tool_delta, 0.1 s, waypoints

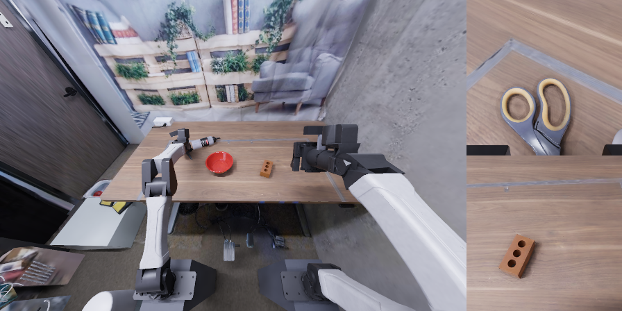R 258 408 322, 0 65 76, 100 1 -1, 61. L -339 629 630, -44 59 67, 84 0 55, 20. Camera 642, -1 73 68, 100 2 0

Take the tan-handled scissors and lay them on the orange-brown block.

R498470514508498507495 L530489457500501500480
